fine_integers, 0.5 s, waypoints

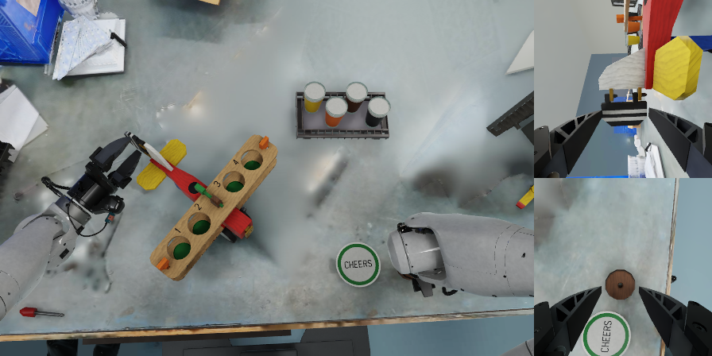R 255 -315 70, 3 -25 -97, -99 -13 0, 59. L 526 286 142, 77 -64 0, 0 1 -100, 82. Camera 120 6 1026, 34 -2 -94, -5 -100 0
25535,-31511,6979,22174,-19536,2841,5937,52615,28571,14244,-7903,17049,-16916,8157

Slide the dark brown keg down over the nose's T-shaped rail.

25517,-31501,6971,22183,-19517,2838,5978,51023,29828,14356,-7897,17059,-16968,8305
